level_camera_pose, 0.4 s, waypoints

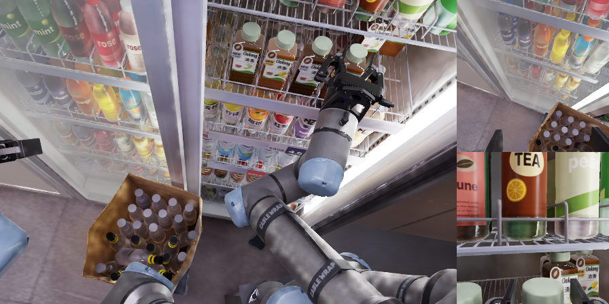R 329 521 473, 37 -6 93, 93 0 -37, 55. L -342 555 233, -9 87 48, 98 -1 21, 88. Camera 695, 9 91 40, 100 -9 0
R582630368537494593593500463055 L414639308491587548598499521088

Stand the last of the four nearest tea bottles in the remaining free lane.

R580628361537491593593500463055
